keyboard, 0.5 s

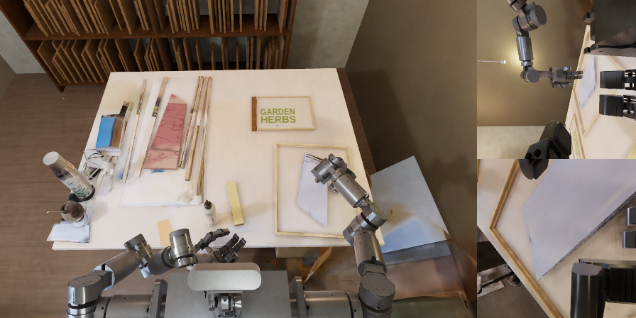R 409 1249 653, -65 69 -31, -76 -64 15, 110, tips -62 -35 151, -98 -163 147, -71 -178 144, -6 -90 64. L -39 1131 368, 56 -30 77, 58 81 -10, 49, tips -57 82 128, -66 139 126, -43 164 129, -11 105 31. Camera 1335, -1 84 54, 100 1 0

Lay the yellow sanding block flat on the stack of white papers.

R> a53 r38 s4 i24 q27 l22
